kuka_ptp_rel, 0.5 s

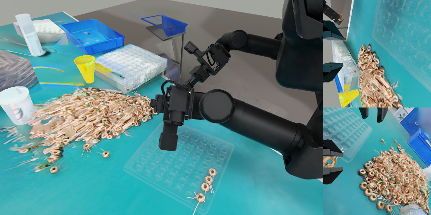R joints 13 -15 17 -123 -33 56 10, 331 -5 98, 44 70 -57, 51 -71 -49, 20. L joints 22 7 8 -129 148 -17 69, 349 171 144, 51 -62 -59, 84 49 22, 43. Camera 110 691 590, 33 -71 -63, -91 -42 0

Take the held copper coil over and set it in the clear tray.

R: PTP_REL {A1 -16.43, A2 8.50, A3 -1.87, A4 30.01, A5 -25.16, A6 -0.87, A7 16.88}
R: GRIP(7.4)
L: PTP_REL {A1 -4.14, A2 5.31, A3 -9.80, A4 -0.75, A5 1.09, A6 -9.93, A7 -6.91}
L: GRIP(41.7)
